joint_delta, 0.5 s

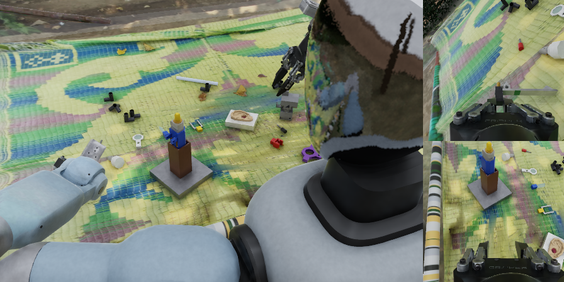R joints 59 40 -87 77 53 -24 -67, 568 -194 267, 11 49 -86, 99 -16 4, 44. L joints -27 -23 80 -100 -64 32 -30, 636 398 90, 80 18 -58, -31 -69 -66, 12. Camera -243 272 883, 71 -24 -66, -32 -95 0

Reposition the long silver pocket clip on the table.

R500500500500500500500501 L398485603485694577646488
